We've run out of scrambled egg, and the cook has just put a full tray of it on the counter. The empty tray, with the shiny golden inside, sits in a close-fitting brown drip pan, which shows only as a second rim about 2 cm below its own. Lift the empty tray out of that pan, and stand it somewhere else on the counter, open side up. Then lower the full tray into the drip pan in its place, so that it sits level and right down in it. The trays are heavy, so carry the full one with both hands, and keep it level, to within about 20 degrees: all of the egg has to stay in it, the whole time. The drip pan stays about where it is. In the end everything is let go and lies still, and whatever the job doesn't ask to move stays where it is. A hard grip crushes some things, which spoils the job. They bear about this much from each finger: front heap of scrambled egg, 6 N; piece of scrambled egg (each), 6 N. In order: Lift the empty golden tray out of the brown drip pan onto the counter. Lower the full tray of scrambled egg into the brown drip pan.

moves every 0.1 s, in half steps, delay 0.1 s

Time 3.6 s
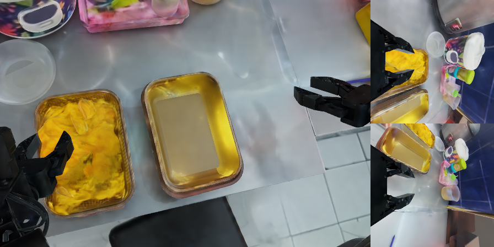C574 R594665313456573553585516550055e642619203 L454680284506574567598484509056e484637172

R477510499496504501500 L532502497497498497500
R475510499e507502512 L532502497
R475508499497502503500e513498512 L532502497497498497500e502500499
R483514493494502500492 L532504497495498496491e500500500
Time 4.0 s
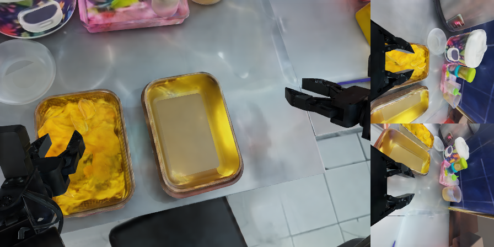C574 R590668313457574552586518547054e640621205 L461680284507575566598482511056e487638172

R481514494494504500492 L528502496495500496491
R477510499496504501493 L532500499497500497493
R475508499e507502512 L531498501
R475508499497502503500e515496513 L533500502499498498500
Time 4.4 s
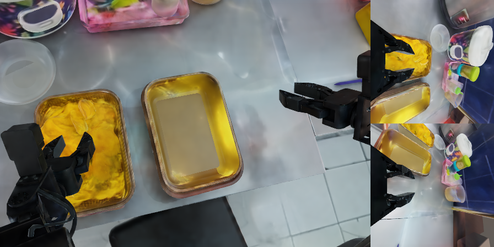C574 R587670312458576550588519544047e639623207 L466681284508577564597481512048e488638173

R485516495494502500500 L532504497497498497500
R483516495494504500500 L534504498495498496500e510502503
R478510497 L532502497e507502504
R476510497497502503493e509498511 L529500501497500497492
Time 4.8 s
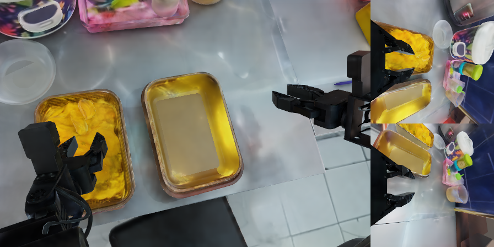C574 R583673311459577549588521542046e640624209 L473681283508578562597479514047e492639174

R480512498495504503493e516496515 L532502499497498497492
R485516495494502500494 L531500501497498497494
R481514494496502501500 L534500500
R478510495496502501500 L530502499499498498500
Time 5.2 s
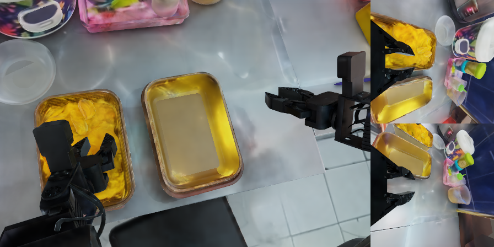C574 R579675311459578547589523539040e640625211 L479682283509580560596478515041e495639175

R476512495496504501500e507502517 L532504497497498497500
R477510499496504501500e515498519 L532504497495498496500e506500502
R483516495494502500500 L532502499e496500499
R480514496496502501493 L520506496496498499493
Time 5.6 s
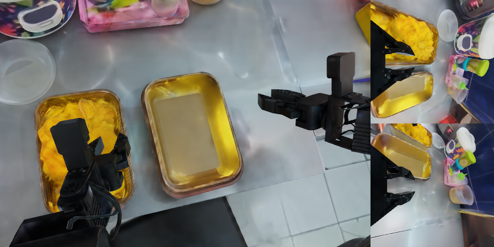C574 R576677310461580546590524536039e640625213 L485682283510580559596476516041e497639176

R478510497496502501493 L526506496495498496493
R478512495496502501495e506500514 L533508495495498494494
R478510497495504503500e514496517 L525510495495498496500
R481516492 L530508497495498496500
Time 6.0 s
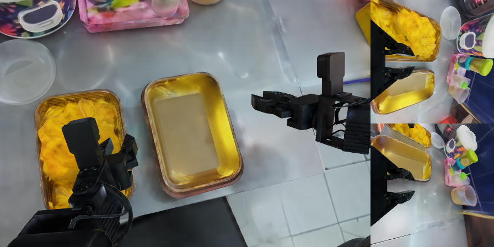C574 R572679309461581544591526533033e638627215 L490683283511581557595475518034e498639175

R479514494496502501500 L533508495
R480512498496504501500 L532506497497500497500
R478510497495504503500e496506513 L532506497495498496500
R484506497e510498514 L521504498
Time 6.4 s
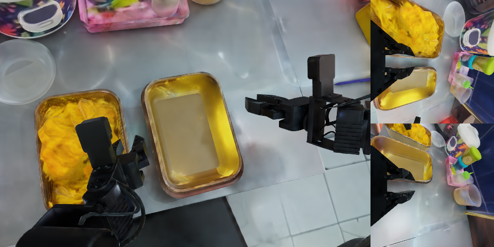C574 R568682309462582543592527529033e637628217 L496684282511583555594474520034e500639176

R490508497498500499494 L517504499499500498494
R489508496496500499494 L519504500499500498494e495500496
R484508497 L521506498e495500496
R484506499498502501500 L518508495496498499500
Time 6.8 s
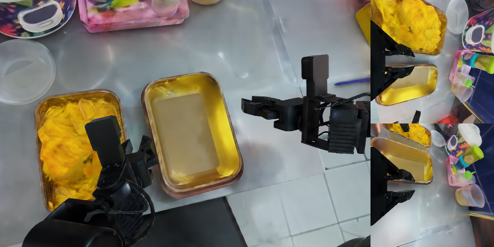C574 R567683308463583542592527529029e638629218 L500684282513583554594472520030e501639176

R486508498 L518506495
R486506498498502501500e506498508 L520506498e490500497
R490506499e511498512 L515506498497500497500e480500496
R492506498498500499500 L511510493
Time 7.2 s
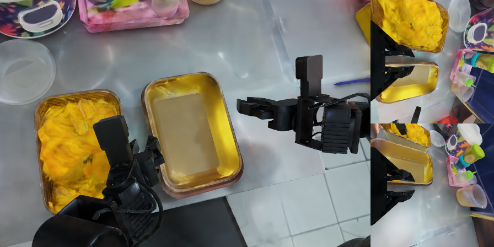C574 R564685308463583541592528527028e636629219 L504685281514584553593471522029e501639175

R492504498 L506504500
R490504499498502501500 L508504500
R492504498 L509504499e479500494
R492504498e508498509 L509504497498498499500e471500493
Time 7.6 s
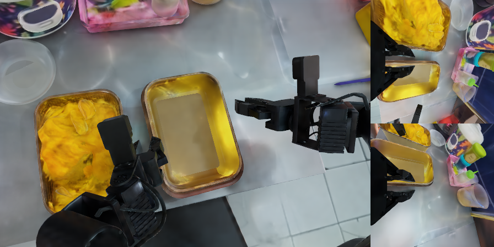C574 R563685308463584540592528525028e636630220 L505685282514584553593471522029e499639175

R492504498e510496509 L506508494
R493506496498500499500 L507506498
R495504496 L507504498498500499500
R492502498 L507504498e469500499
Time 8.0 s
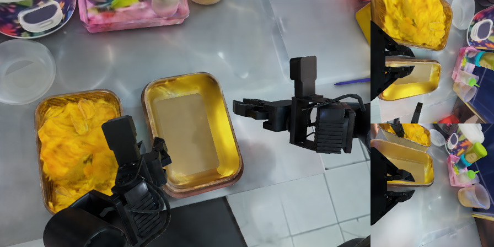C574 R562686307463584540593528525028e637630221 L507686281513584552593471523029e495639174

R492504498498500501500 L511504499e459498496
R492504500 L503508497498500501500
R494504500 L507504498
R492504498498502499500e506498508 L508502500e470498501
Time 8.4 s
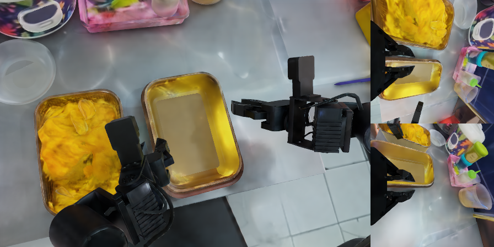C574 R561687307463584539592529525028e636630222 L508686281514585551593471523029e491639173

R494502498e508496509 L506502500e456496499
R496500499 L499506496
hold
hold
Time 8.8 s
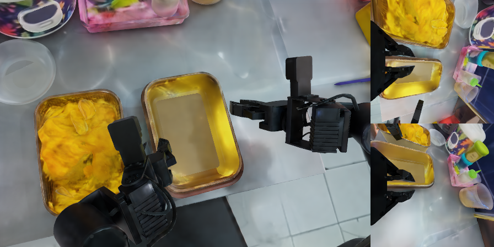C574 R561687307464585539593529523028e637630222 L509686281514585551593471523029e487638173

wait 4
R494508500 L499506504498502499500
R489514501499502502500 L500512508
R486514498 L497514510e465498510
R490510497 L500510508e463496505
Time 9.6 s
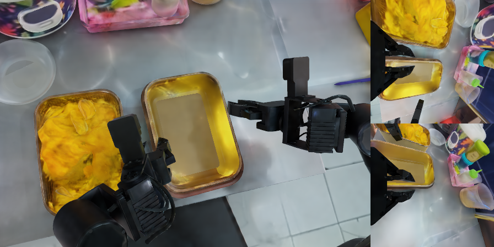C574 R559689307464584539593529523028e636630223 L510688283515585551592470523029e485638174

R492510498 L498514501
R494512500 L504512501
R494512498 L504512499
R494510498 L504512499e484496499
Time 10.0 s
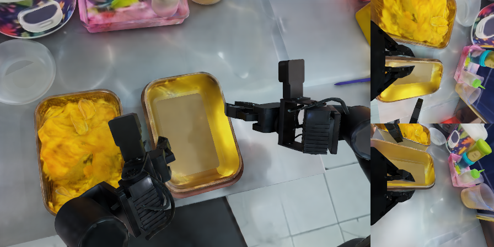C574 R558691307464584539593530523028e636630222 L509690283514585550593471523029e482638174

R496510499e507496504 L504512499e481496500
R496510499e509496505 L502512499
R496510499 L502510501
R496508499 L502508501
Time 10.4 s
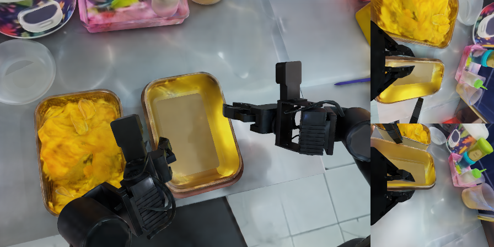C574 R557693307463584539593530522028e636630223 L510692283514585550593471523029e479637174

R498508499 L504508501
R498508499 L504508501
R496508499 L504508499
R496508499 L502508501
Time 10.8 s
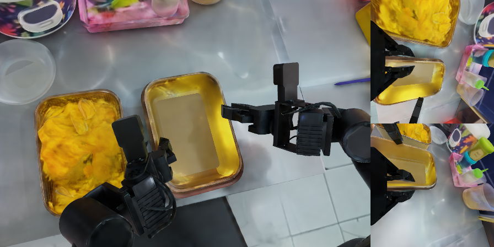C574 R557695307464585539593530523028e636630223 L511694283514585550593471523029e479637174

R496508499 L502508499e487498500
R496508499 L502510499e487498502
R496508499 L502510499
R496508499 L502508501
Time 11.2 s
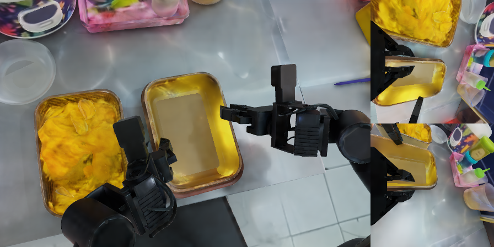C574 R556696306463584539593530523028e636630223 L511696283514585550593471523029e478637174

R498504499500500500472 L502504501500502500472
R498502499500500500472 L500500500500502500472
R499500502500500500480 L500500500500502500480
hold
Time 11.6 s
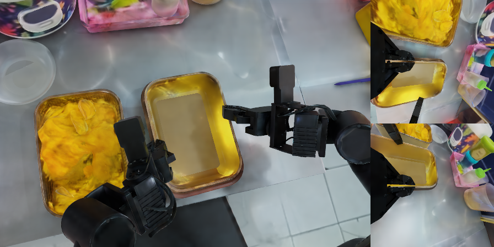C574 R556697306463584539593530523004e636631223 L511696283514585550593471522005e478637174

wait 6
R499494502 L501492504
R498486506 L500486506
R498466506 L498466508
R496446507 L497446510
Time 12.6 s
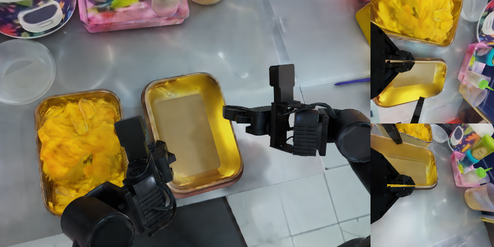C574 R557695306465586537593529522004e635631224 L512695282516586548593471522004e478637175

R495422511 L494422513
R495410511 L494410513
R514410517505502504496 L513410521506498500497
R531418522505502504496 L530418524506498500497
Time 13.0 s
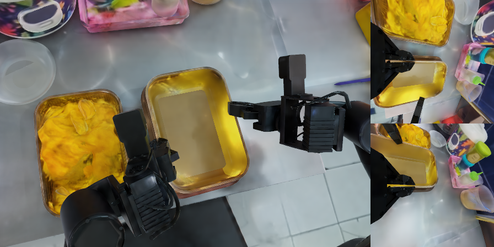C574 R557681306464585538593530522004e635631225 L512681282515586548593471522004e479638178

R526450516 L526450518e501506525
R509478511 L509476513e488500513
R499494502 L498490506
R499494502 L498490506
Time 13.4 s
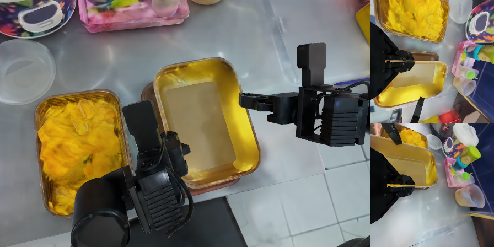C574 R560676308464585539593530522005e637630226 L516676284515586549593471522004e480639181

R499494504 L498490506
R499492504 L498490508
R499494502 L498492506
R499496502 L499494504
L499496504
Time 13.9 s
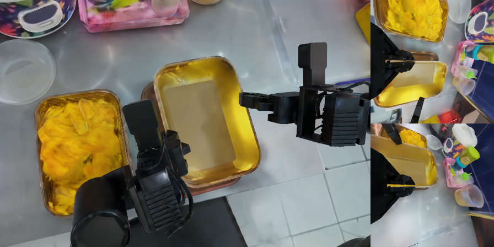C574 R560675308464584539593530522004e637630226 L515675284515585550593471521004e481639182

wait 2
R512500502 L511498504
R524500503 L523498507
R530502503 L529500507
R532504504 L531502509e491500516
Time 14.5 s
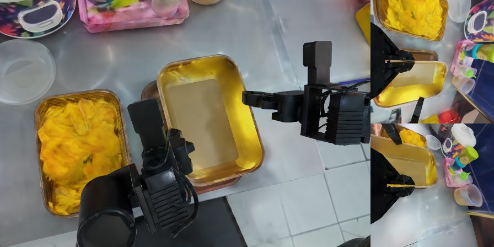C574 R564674309463584540593530522004e639629226 L519674285515585550593471522004e482640183

R532504504 L531502509e484500518
R531504501 L529502507
R529504501499502498496 L526504504499504502496
R529504501 L527504506
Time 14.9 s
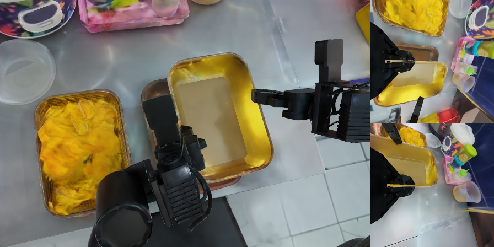C574 R570674310464584540593530522004e643627225 L524674287515585550593470521005e481640186

R529502502 L529502507e494500521
R530502503 L531502507e489500522
R531502501 L529502507
R531504501 L529504507
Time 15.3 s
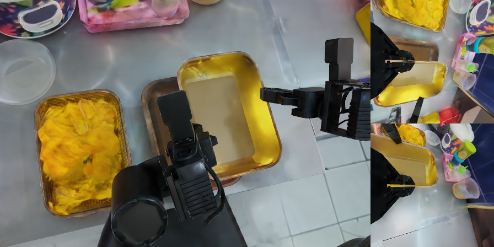C574 R575674312465584540593529521004e645625224 L530674289515585550593471521005e482640189

R531504501500502500496 L529504507498502499496
R531504501 L529504507e497500522
R525502501 L524502505e488498519
R523502501 L521502506501504502496
